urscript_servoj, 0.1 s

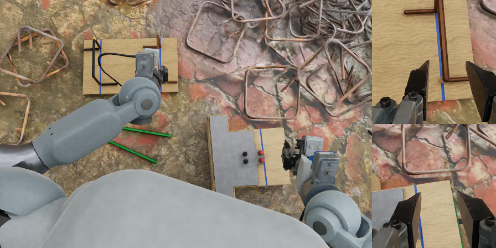R joints -67 14 -20 136 77 -16 45, 309 -209 266, 56 15 -82, 26 -96 0, 33. L joints 63 -55 6 -107 -75 26 -61, 432 222 154, 54 13 -83, 25 -97 1, 34. Camera 108 20 1174, 18 6 -98, 31 -95 0
servoj([-1.1627, 0.2381, -0.3413, 2.3702, 1.3376, -0.2812, 0.7808]) # right
rq_move(171) # right
servoj([1.1048, -0.9533, 0.0965, -1.8591, -1.3026, 0.4479, -1.0678]) # left
rq_move(169) # left

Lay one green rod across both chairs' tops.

rq_move(168) # right
servoj([1.1215, -0.7319, 0.1540, -1.9809, -1.3463, 0.5045, -0.9082]) # left
rq_move(128) # left
